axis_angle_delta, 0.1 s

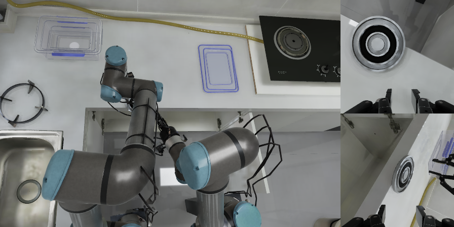R 486 40 74, 85 21 -48, 37 40 84, 53. L 648 196 72, 5 2 -100, -33 94 0, 35. Camera 165 177 1151, 28 -17 -94, -16 -98 13

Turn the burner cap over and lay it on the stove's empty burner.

right position: 0.4 5.4 -4.4; rotation: 0.59 -0.71 -0.38 22.7; gripper: 5.3
left position: 0.6 10.5 3.4; rotation: 0.40 -0.90 0.18 5.8; gripper: 3.5
